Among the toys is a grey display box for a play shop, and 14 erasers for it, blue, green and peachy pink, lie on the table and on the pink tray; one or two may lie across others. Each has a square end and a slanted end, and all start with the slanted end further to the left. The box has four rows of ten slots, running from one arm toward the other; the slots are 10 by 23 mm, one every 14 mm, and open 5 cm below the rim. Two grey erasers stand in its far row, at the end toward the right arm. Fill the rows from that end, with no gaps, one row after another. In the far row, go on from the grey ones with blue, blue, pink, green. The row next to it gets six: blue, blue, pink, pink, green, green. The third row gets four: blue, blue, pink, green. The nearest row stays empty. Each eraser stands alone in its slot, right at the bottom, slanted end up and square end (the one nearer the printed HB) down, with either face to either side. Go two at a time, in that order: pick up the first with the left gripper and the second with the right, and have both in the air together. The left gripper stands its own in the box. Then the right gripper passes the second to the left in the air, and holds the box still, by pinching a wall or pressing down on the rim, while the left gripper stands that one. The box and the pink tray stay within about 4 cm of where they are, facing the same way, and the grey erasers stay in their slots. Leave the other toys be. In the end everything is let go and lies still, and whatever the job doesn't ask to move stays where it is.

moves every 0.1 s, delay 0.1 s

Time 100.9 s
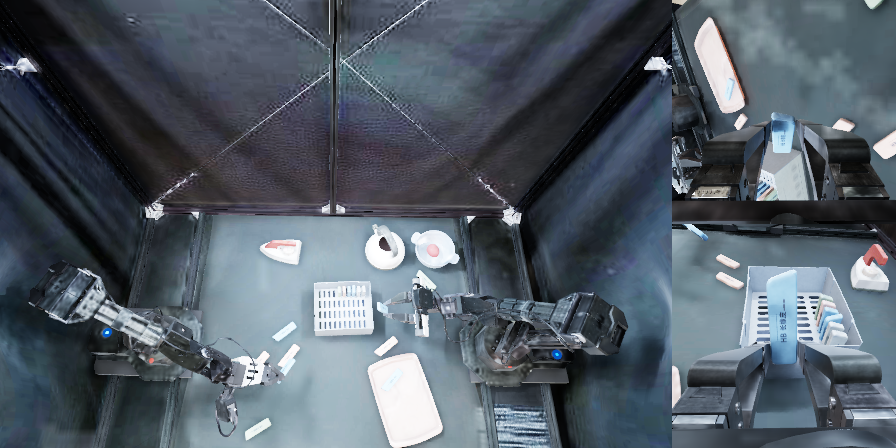C564 R533783323408539505497505400020 L466783279567573489572432489020

R492503520494496508490 L527487512483484497490
R495500509497498504490 L527488514483484496490
R496498500 L528487515483484496490
R497498500 L528486515483484495490
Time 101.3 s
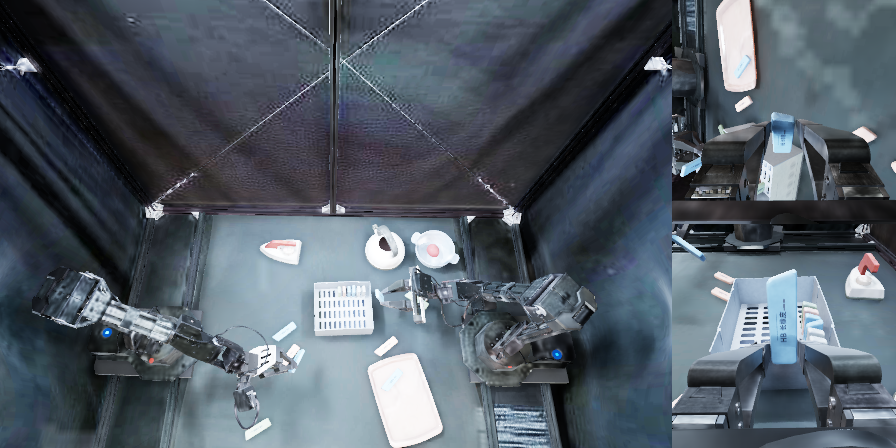C564 R531784330405532500500499400020 L474780284571569489570431516020

R497498501 L527486516483484495490
R497498501 L528485517483484494490
R498499500 L527486518483484494490
L527486519483484494490
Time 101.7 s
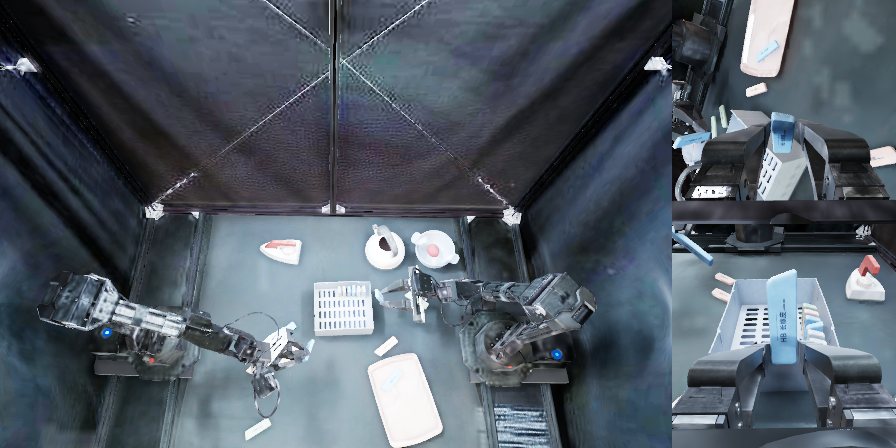C564 R531784330405531500500499400020 L483777291576564491561434543020

L526486520483485493490
L527485520483485493490
L526485521483485492490
L526485522482485492490
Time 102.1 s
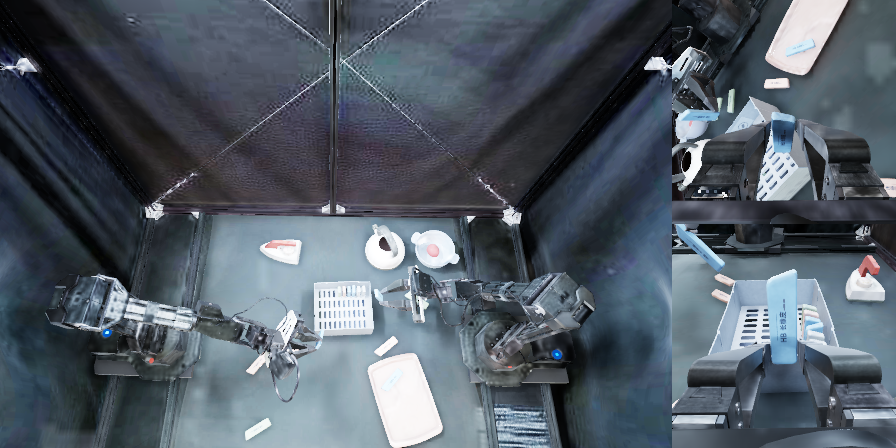C564 R531784330405531500500499400020 L491774298581558494547441565020

L525485523482485492490
L526485524482485491490
L526486524483486491490
L525488525483486491490
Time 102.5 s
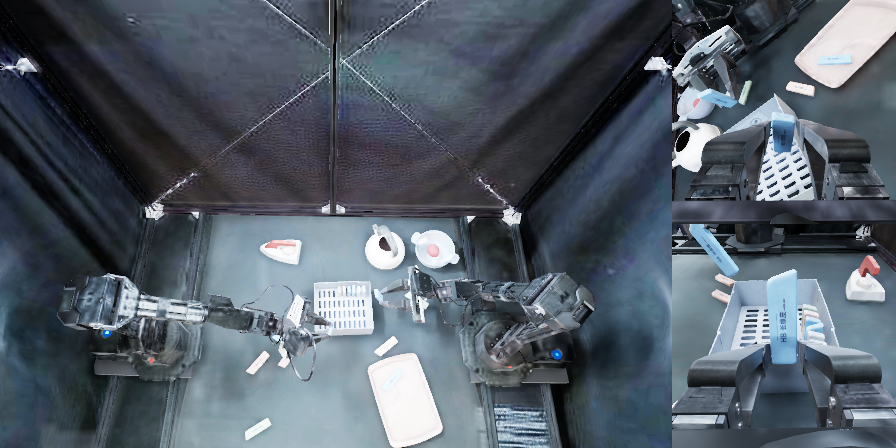C564 R530784330405531500500499400020 L498772307586551498530454584020

L527489527483487491490
L528490530483487491490
L530494532485487491490
L531496532486488491490
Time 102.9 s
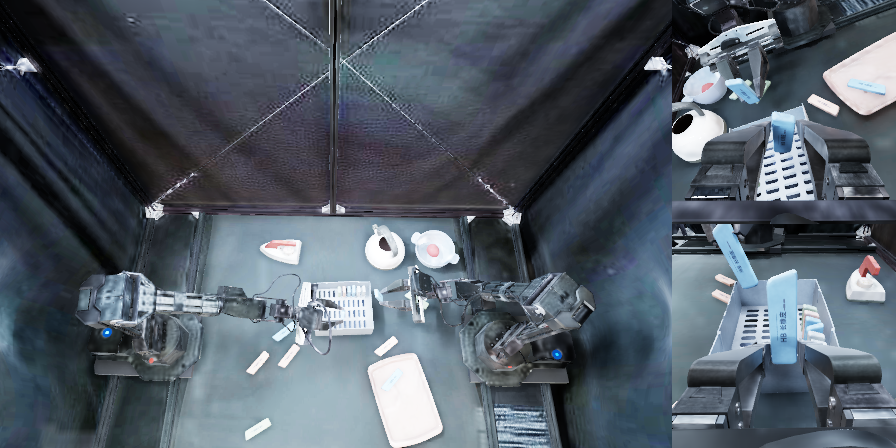C564 R530784330405531499500499400020 L507772317589545503511471595020

L524496523489491493490
L521502520491492495490
L522509519492493497490
L520515514494495499490
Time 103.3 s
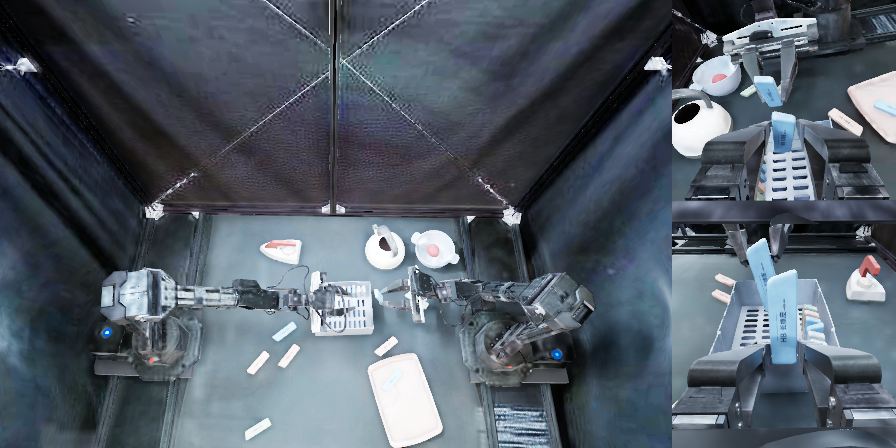C564 R530784330405531499500499400020 L514775325590542508499483599020

L516515511497497500490
L512509505
L509505503499499499490
L509503503499500499490
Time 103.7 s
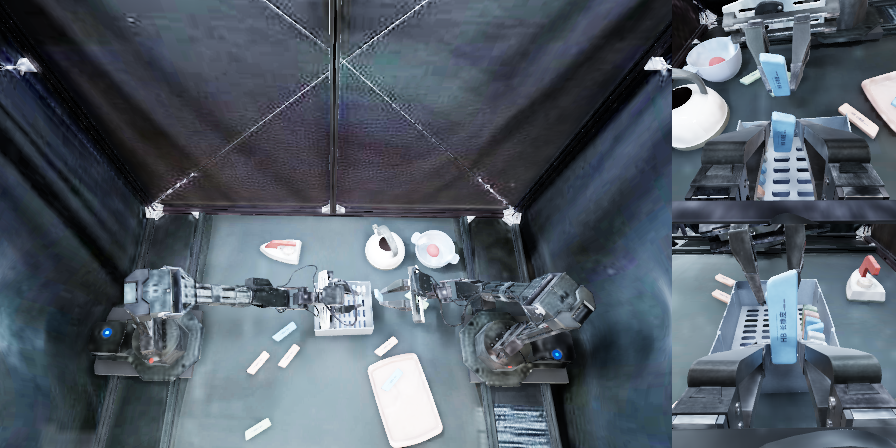C564 R530784330405531499500499400020 L518783328589545510495487599020

L508502503
L507499503500500499490
L507498501
L507497502
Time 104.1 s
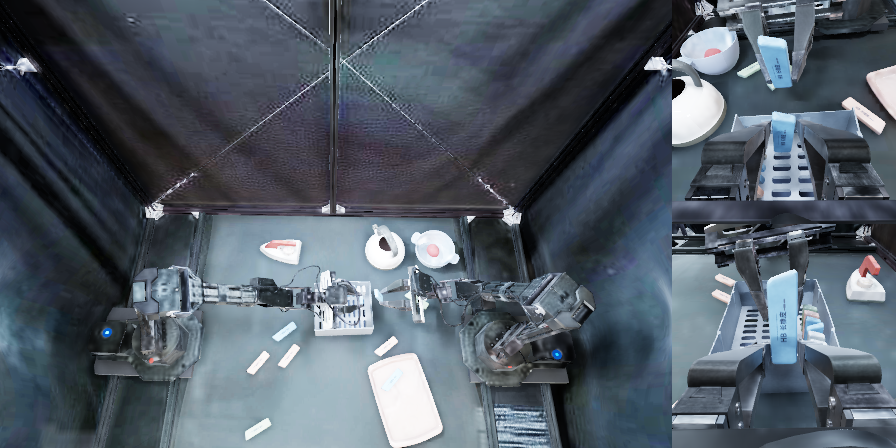C564 R530784330405531499500499400020 L519787329588547510496488599020

L507498502500499498490
L507497501
L507496502500500498490
L506492500
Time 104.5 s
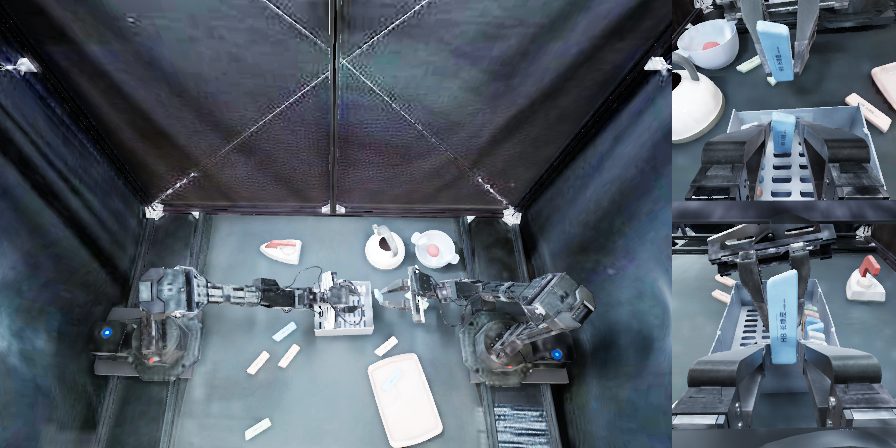C564 R530784330405531499500499400020 L520790330587548510495488599020

L505492500
L504492500
L504492500
L503492500
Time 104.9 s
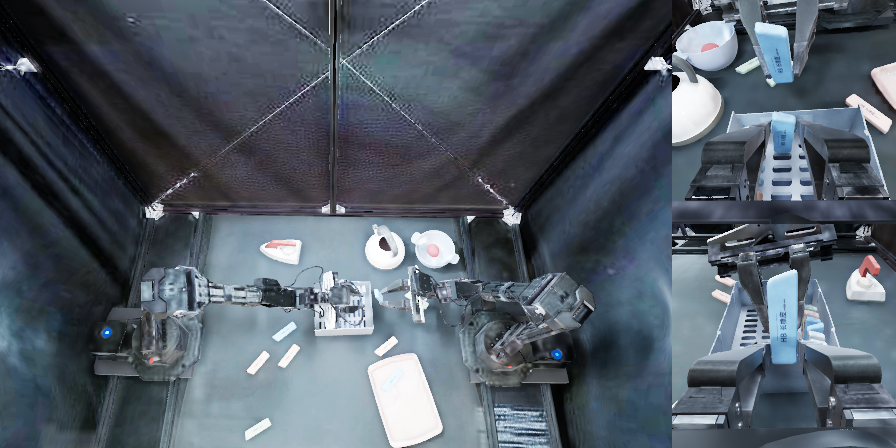C564 R530784330405531499500499400020 L520790330587548510496488599020

L503492501
L503492501
L503493501
L501495500
L501496499
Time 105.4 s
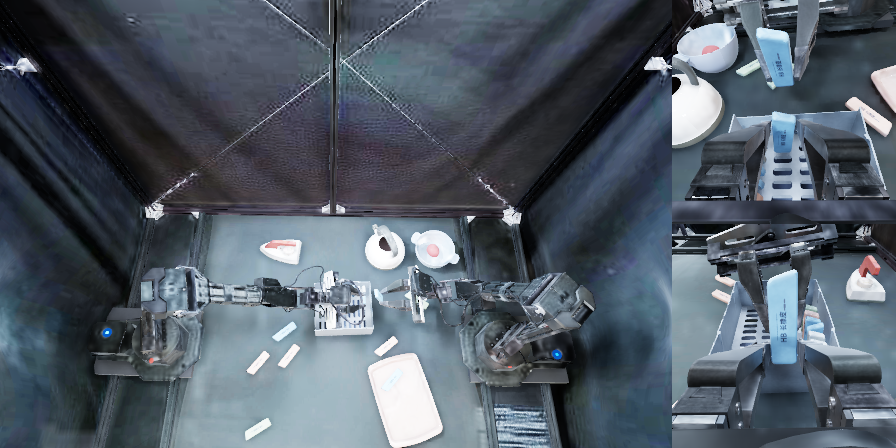C564 R530784330405531499500499400020 L521790330588547510495488599020

L501496499
L501495499
L501497499
L501497499
L501497499
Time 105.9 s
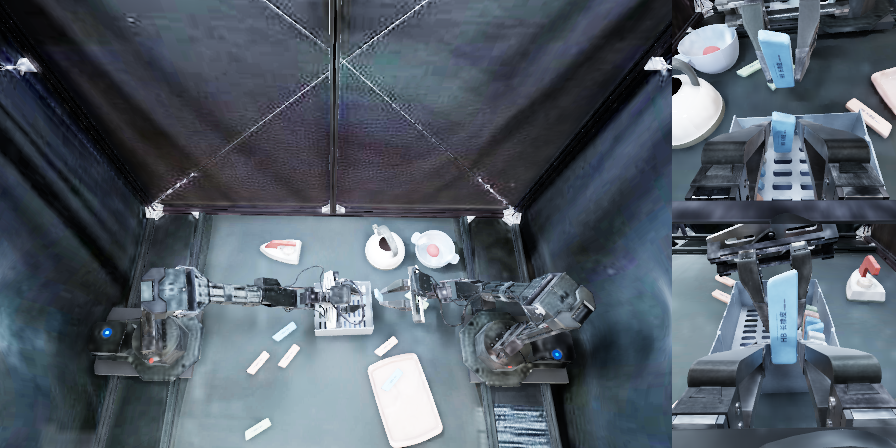C564 R530784330405531499500499400020 L521789330588547510495488599020

L500498499
hold
hold
hold
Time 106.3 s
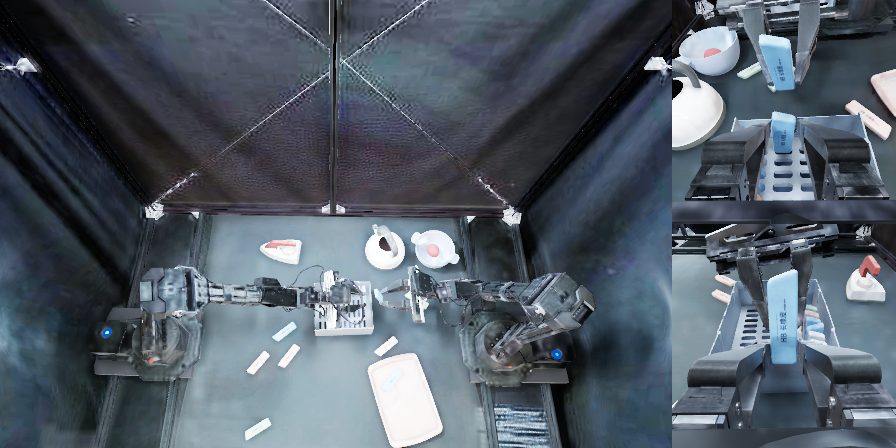C564 R530784330405531499500499400020 L521789330588546510495488599020

hold
L500502500
L501503499
L501504499
L500505499
L500507500
L499508500
L499511499500500502490
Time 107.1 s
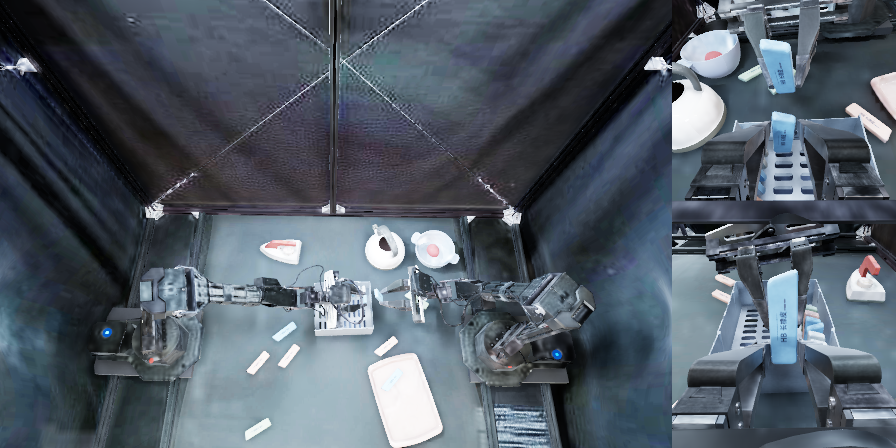C564 R530784330405531499500499400020 L522788330589545510495488599020

L499512499
L498514500500500503490
L498513500
L499513499
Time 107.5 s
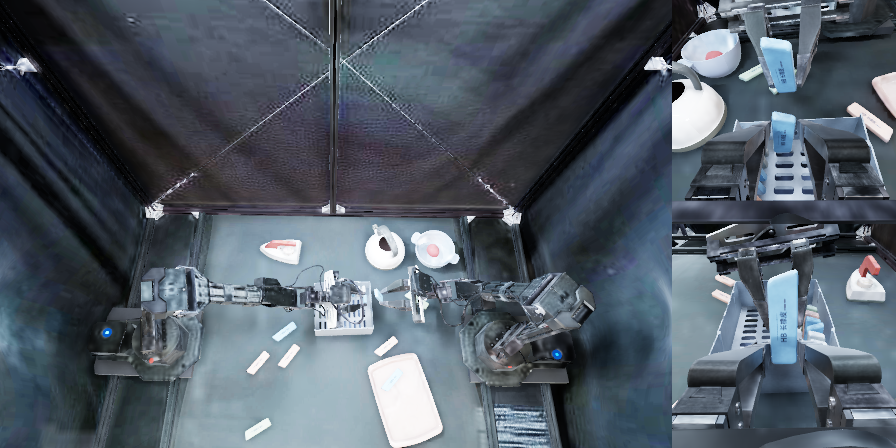C564 R530784330405531499500499400020 L522788330589545510495488599020

L499513499
L499512500
L499513500
L499513500
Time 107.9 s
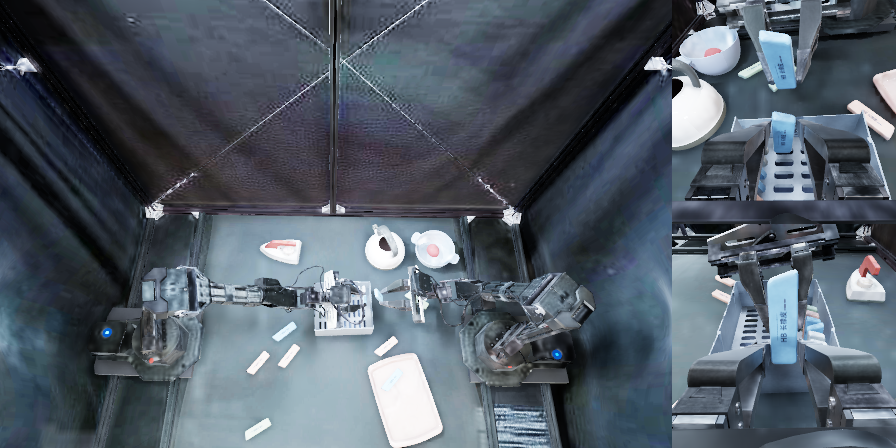C564 R530784330405531499500499400020 L522790330588546510495488599020

L500512499
L500511499
L499510500
L499509500
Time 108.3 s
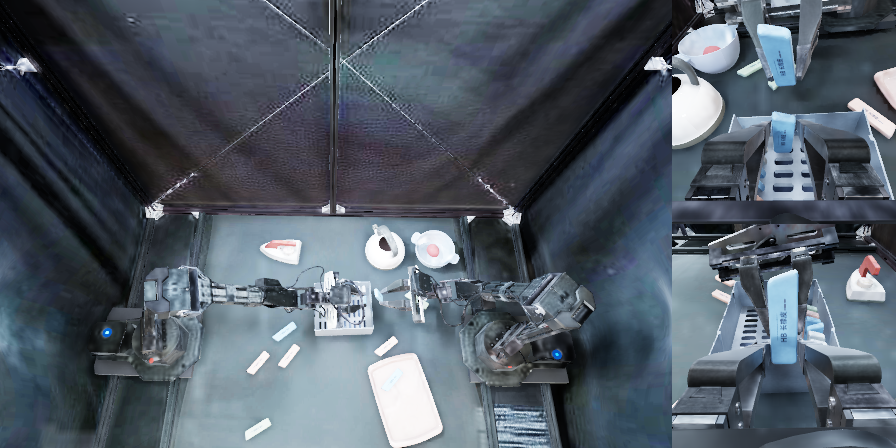C564 R530784330405531499500499400020 L522791330588546511495488599020

L500509499
L499507500
L500504499
L500502500
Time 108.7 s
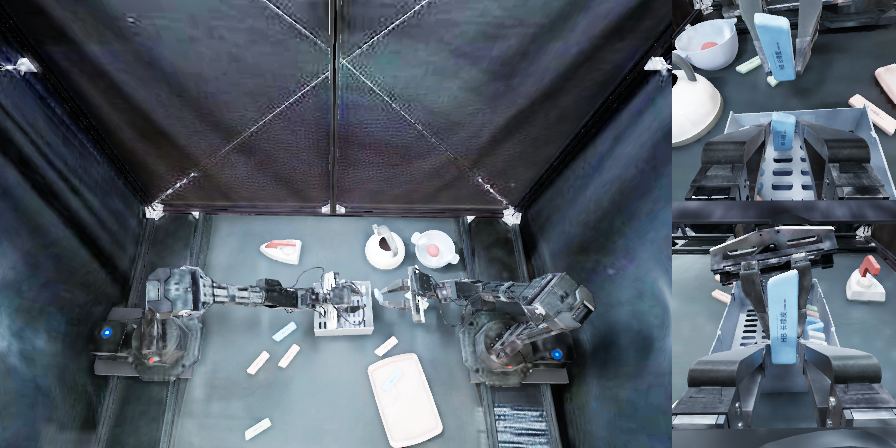C564 R530784330405531499500499400020 L522792330588547510495488599020

hold
hold
hold
L500500500501500500514
L500500500500500500510
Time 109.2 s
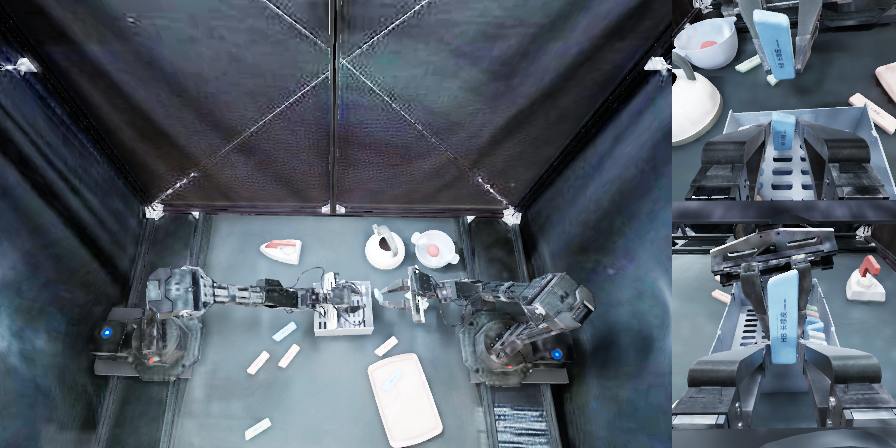C564 R530784330405531499500499400020 L522793330588547510495488599021

L500500499500500500506
hold
hold
hold
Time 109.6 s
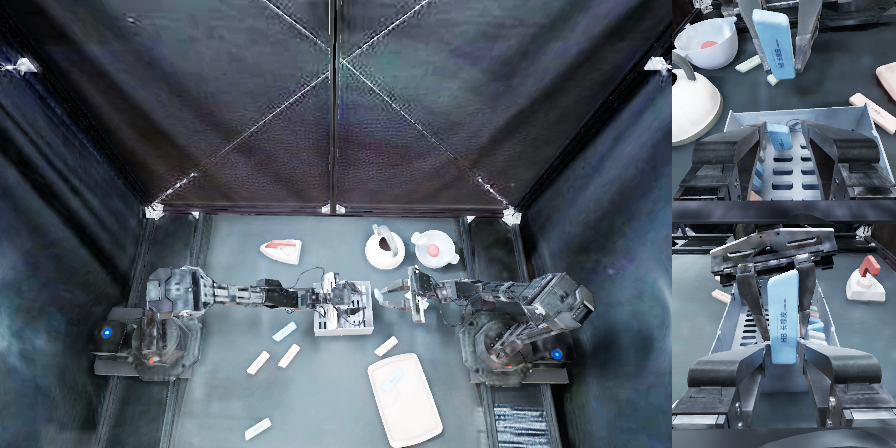C564 R530784330405531499500499400020 L522793330588547511495487599029

L500493500500500499500
L499485500501500497500
L500477500501500496500
L500472500501500495500
L499467499498501490505
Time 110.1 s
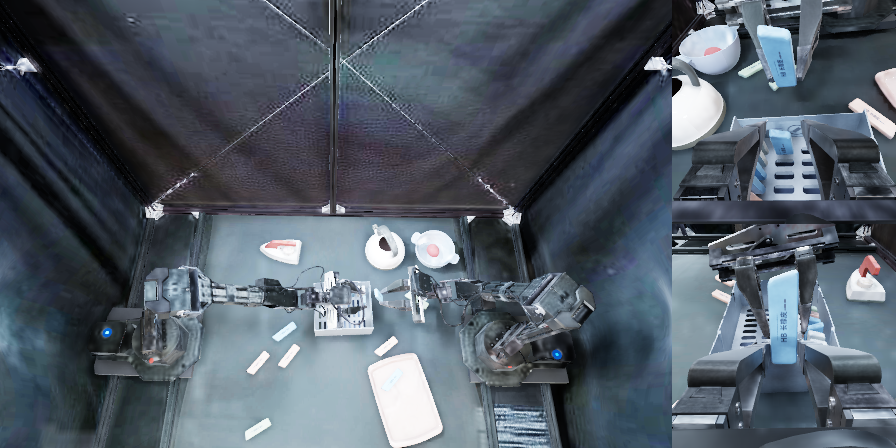C564 R530784330405531499500499400020 L522789331589545511494487599029

L498464498494502484505
L497464500492503481508
L497465503491503481506
L501475505494502486500
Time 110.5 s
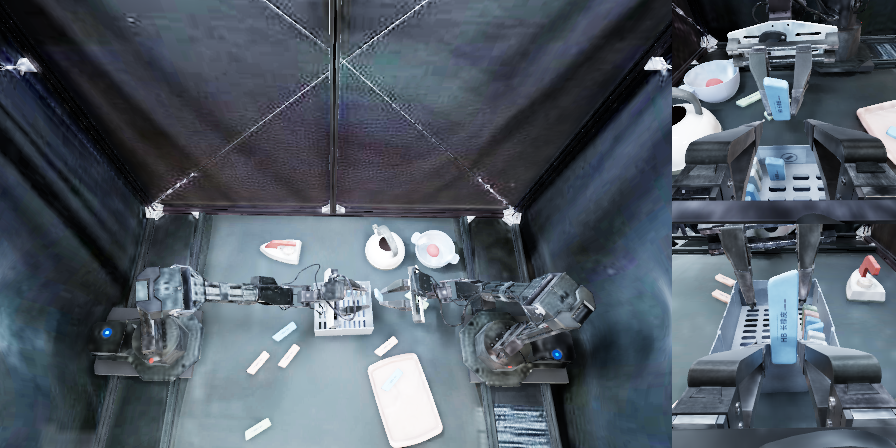C564 R530784330405531499500499400020 L523779329595529505496496600036

L505484504497502492500
L507492502498502496500
L509496503499501497500
L508499505
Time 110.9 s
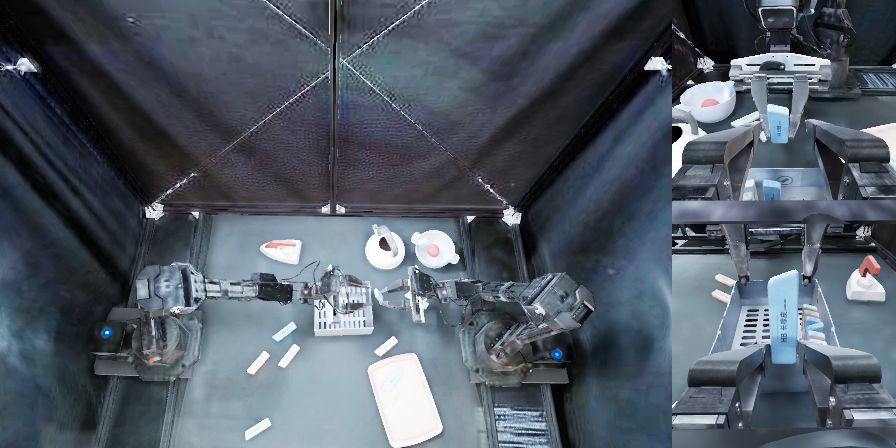C564 R530784330405531499500499400020 L525773329598520501499500600038

L508501505
L508501505
L508500504
L505500504
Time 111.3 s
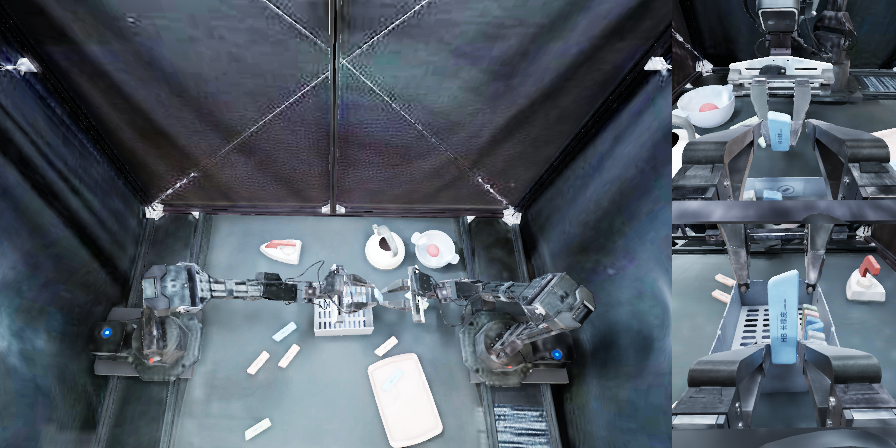C564 R530784330405531499500499400020 L528774329598519501499500600038

L503499502
L501499502
L500499502
L500499502
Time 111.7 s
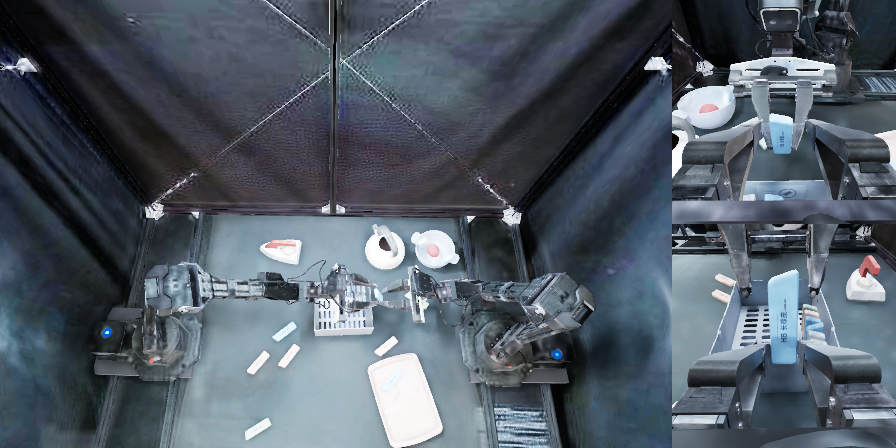C564 R530784330405531499500499400020 L529774330598519501499501600038

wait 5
L501499501500500499461
L500500501500500499461
L500500501500500499476
L500501500500500500481
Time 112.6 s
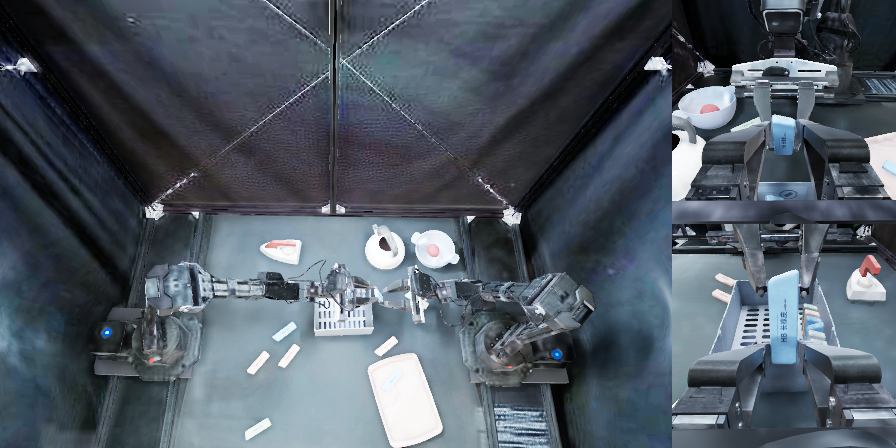C564 R530784330405531499500499400020 L529774330598518502498501600020

L500499499501500500481
L500500500500500500481
R500499500500500500514
R500499501500500500514
R500499501500500501511
hold
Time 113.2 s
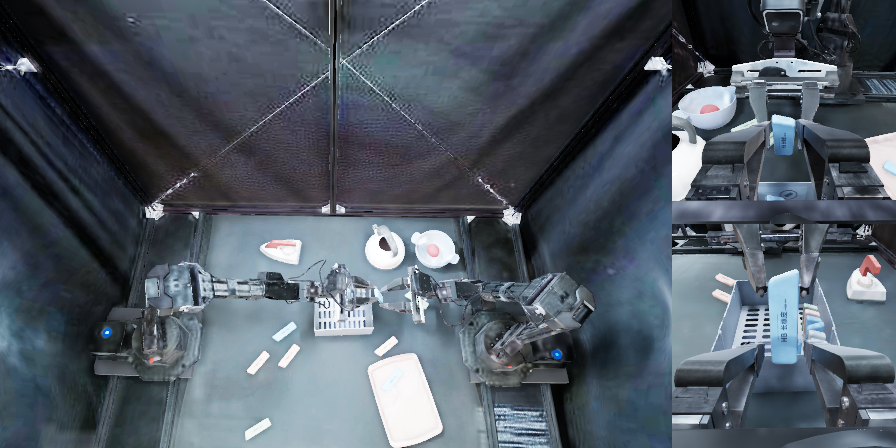C564 R530784330405531499500499400031 L529774330598518502498501600020

hold
hold
hold
R501501501 L493495500
R502502500500501499500 L486493500
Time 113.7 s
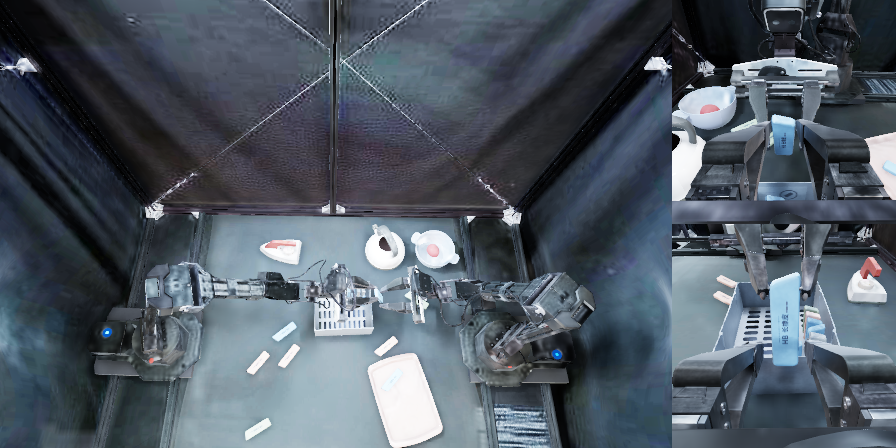C564 R530784330405530499501499400032 L529774330598518501498501600020

R504502500 L477493497504498505490
R504503500 L471494497508495509490
R494505499500499496500 L468499494511495514490
R483508497500498493500 L467502490510496516490
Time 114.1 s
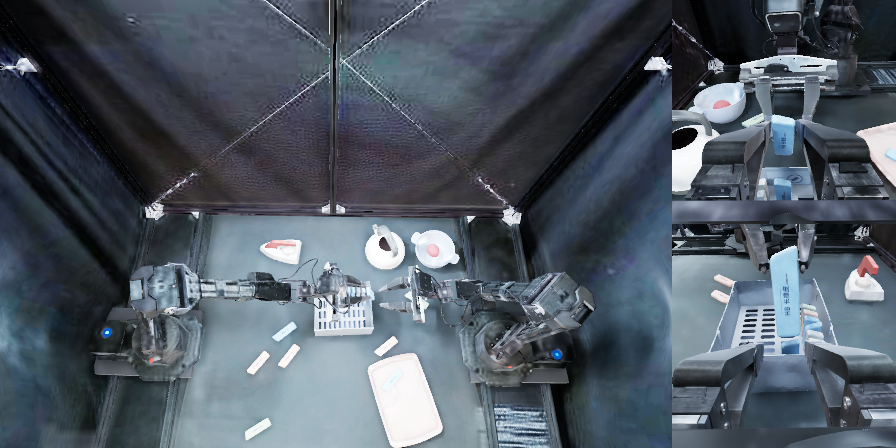C564 R531784330405531500499499400032 L522771330597524507495493600020

R478510497500497492500 L475512492507498515490
R479511497500497492500 L483521497503498513490
R487511499500498495500 L493528501500498510490
R492509499 L499528503499499507490
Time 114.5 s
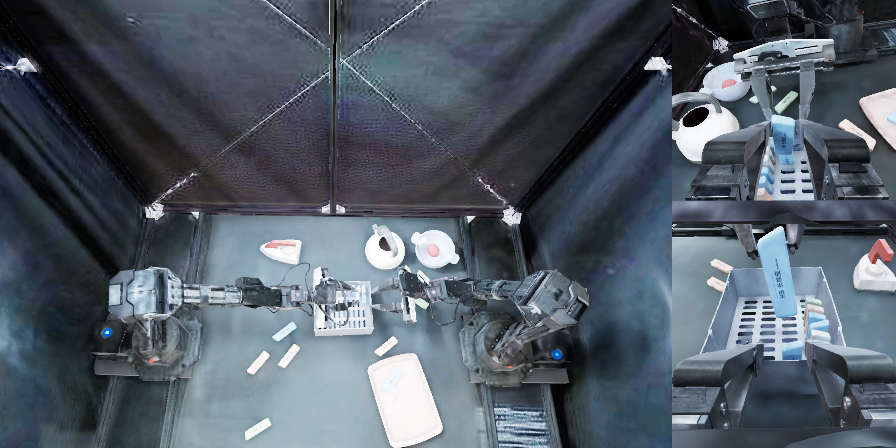C564 R525788330408540498502498400032 L516774329592538512494483598020

R496507499 L501526502499500506490
R496505498 L503522502499500505490
R498508497 L504517502499499503490
R499509498 L502515503499499503490
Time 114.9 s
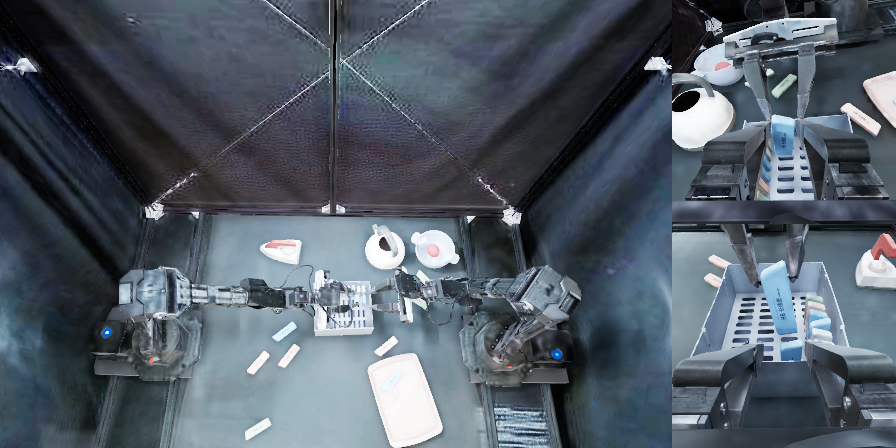C564 R524790330408540498502499400032 L516782329589543512495484599020

R500509497 L502511503
R501508497 L502510502
R502508497 L502510502499499502490
R502508496 L502511503
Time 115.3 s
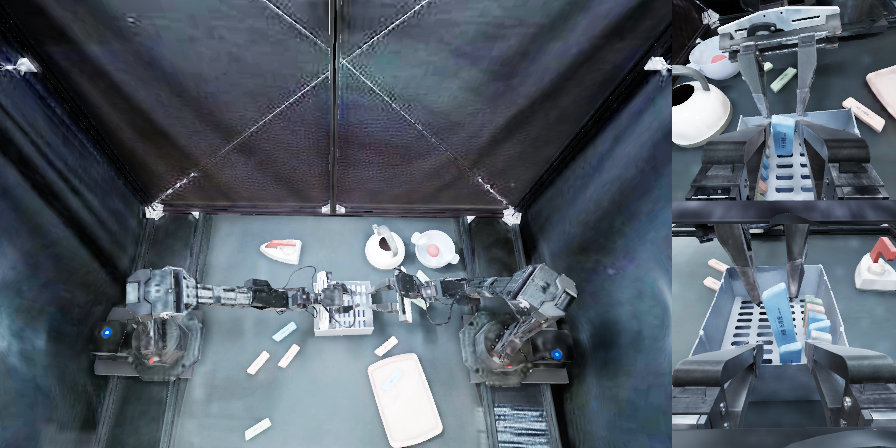C564 R523790330408538498502498400033 L517785329589545512495484599020

R501507497 L502510503
R502508497 L501510502
R502508497501499497500 L500506502
R502508496501499497500 L500503502
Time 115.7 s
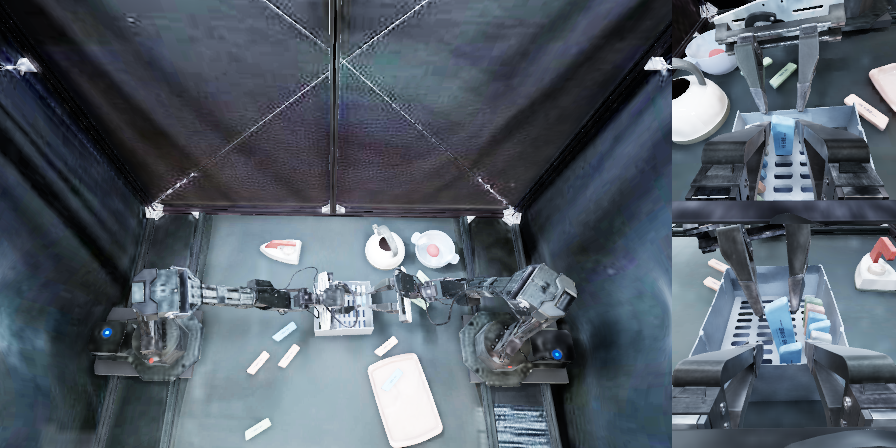C564 R523790331408538498502499400033 L518788329588546512495485599020

R502508497 L500502502
R503508496500499497500 L499503502
R502507497 L499503502
R502507497 L499502503
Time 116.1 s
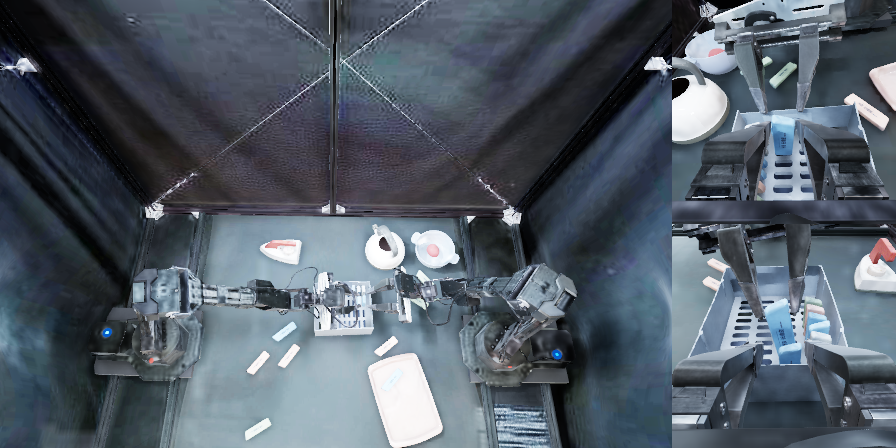C564 R523790331407538498502499400033 L518788329588546512495485599020

R503508497 L499502502
R502507496
R502508496500499497500
R502508496500499497500
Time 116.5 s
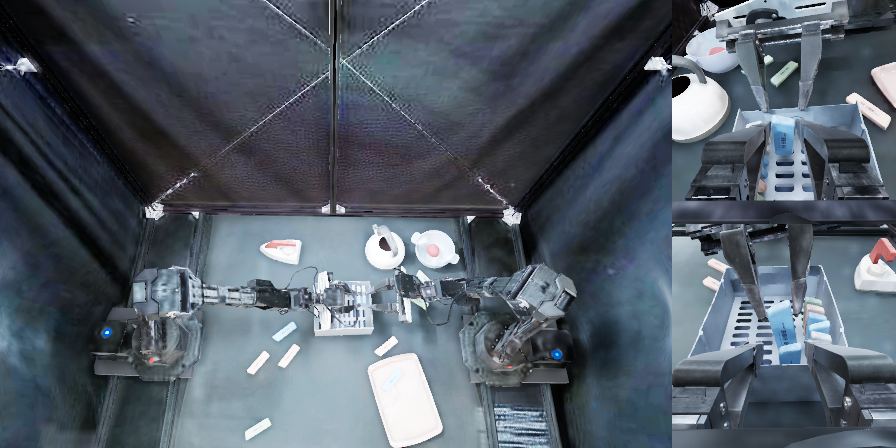C564 R523790331407538498502499400033 L518788330588546512494485599020

R503508496500499497500
R503507496
R503507496
R503508496500499497500
R503507496
R503508496500499497500
R503508496500499497500 L501501500
R503508496500499497500 L502502499
R502507497 L501503499
R503508496500499497500 L501502499
R503508496500499497500 L501502499500501500490
R502508497500499497500 L500503499
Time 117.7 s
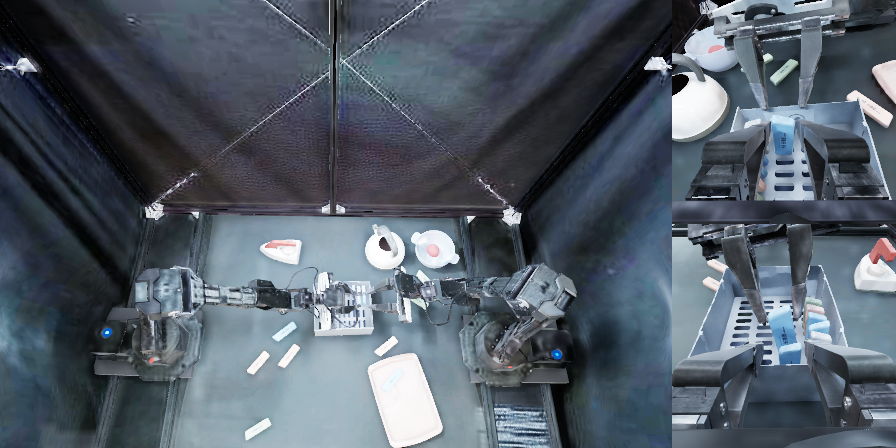C564 R523790331407538498502499400033 L518789330588546512495484599020

R503508496500499497500 L500504499499500501490
R503507496 L500505499
R503508496500499497500 L500507499
R503508496500499497500 L500507500
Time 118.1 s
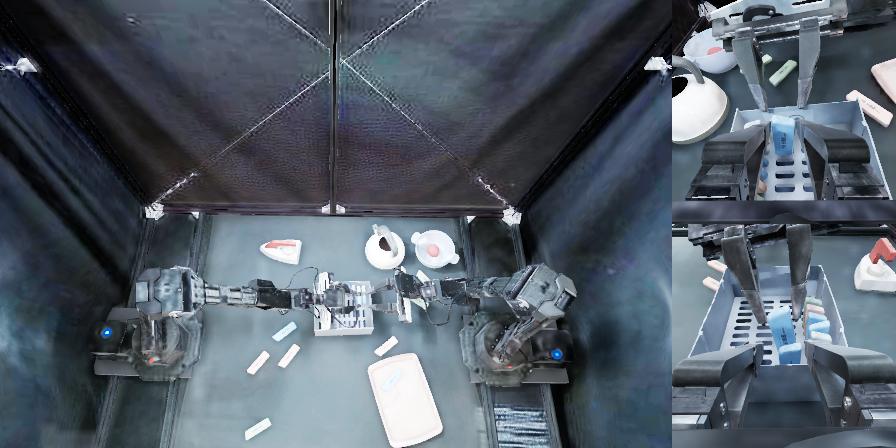C564 R523790331407538498501499400033 L518790330588546512496484599020

R503508496500499497500 L499508499
R502508497 L499508499
R503508496500499497500 L499506500
R503508496500499497500 L500505500
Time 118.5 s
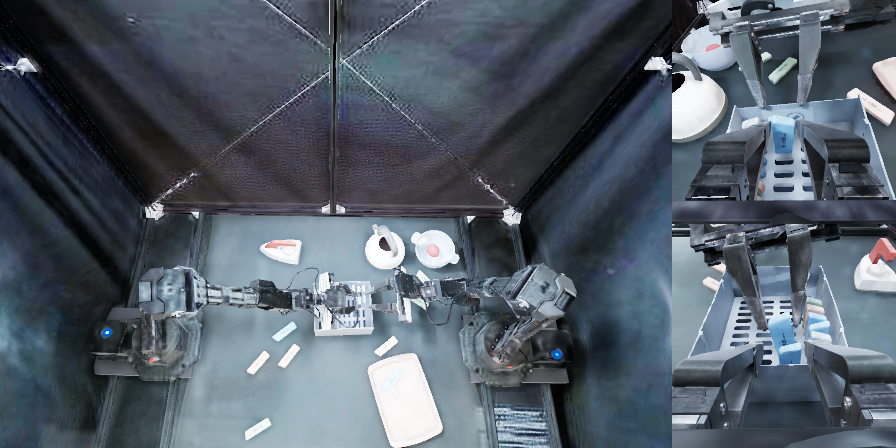C564 R523790331407538498501499400033 L518791330588546512495484599020

R502507497500499497500 L499505500
R502507497500499497500 L499505500
R503508496500499497500 L499502500
R503508497500499497500 L499502500
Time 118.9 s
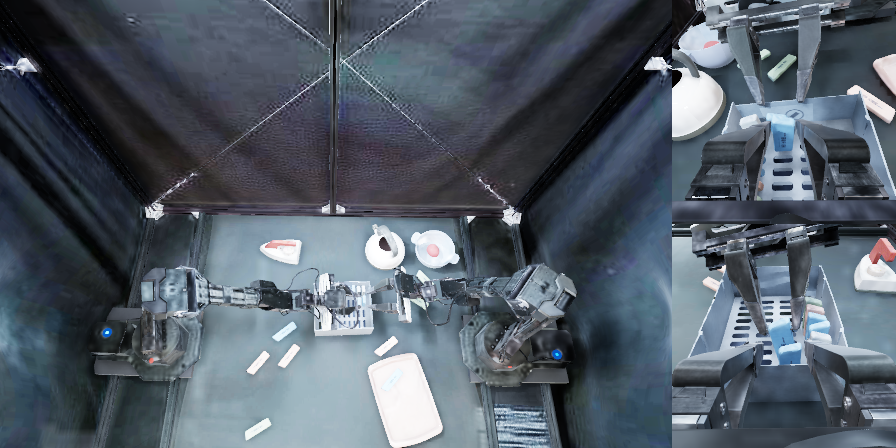C564 R523790331407538498501499400033 L518793330588547511496484599020

R503508496500499497500
R502507497500499497500
R503508496500499497500
R503508496500499497500
R502507496500499497500
R503508496500499497500
R502507496500499497500
R503508496500499497500
R503508496500499497500
R503508497500499497500
R502507496500499497500
R503508496500499497500 L500501500500500501514
R503508496500499497500 L500501499500500501510
R502507496500499497500 L500501499500500500507
